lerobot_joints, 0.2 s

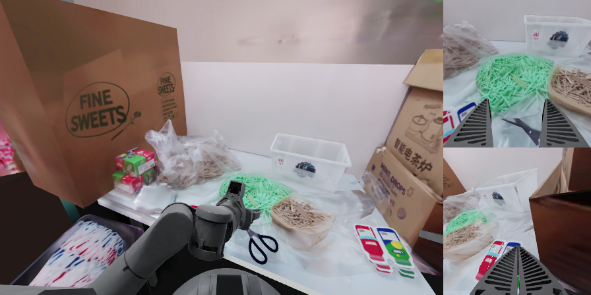R joints -131 -44 58 -95 47 -38 53, 135 -576 123, 80 29 -53, 15 -94 -29, 0. L joints 77 22 39 -134 -65 58 62, 250 -47 101, 76 -29 -59, -35 -94 1, 106. Base. Camera -240 24 587, 90 2 -44, 2 -100 0
{"right_j1.pos": -131.4, "right_j2.pos": -44.3, "right_j3.pos": 58.2, "right_j4.pos": -95.2, "right_j5.pos": 47.1, "right_j6.pos": -38.3, "right_j7.pos": 52.6, "right_grip.pos": 0, "left_j1.pos": 77.1, "left_j2.pos": 22.1, "left_j3.pos": 38.6, "left_j4.pos": -134.3, "left_j5.pos": -64.8, "left_j6.pos": 58.1, "left_j7.pos": 62.1, "left_grip.pos": 88, "forward.pos": 0.0, "left.pos": 0.0, "turn_left.pos": 0.0}

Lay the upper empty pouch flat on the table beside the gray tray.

{"right_j1.pos": -131.4, "right_j2.pos": -44.3, "right_j3.pos": 58.2, "right_j4.pos": -95.2, "right_j5.pos": 47.1, "right_j6.pos": -38.3, "right_j7.pos": 52.6, "right_grip.pos": 0, "left_j1.pos": 86.1, "left_j2.pos": 15.2, "left_j3.pos": 32.3, "left_j4.pos": -137.1, "left_j5.pos": -55.6, "left_j6.pos": 63.6, "left_j7.pos": 62.3, "left_grip.pos": 100, "forward.pos": -0.1, "left.pos": -0.1, "turn_left.pos": 0.0}
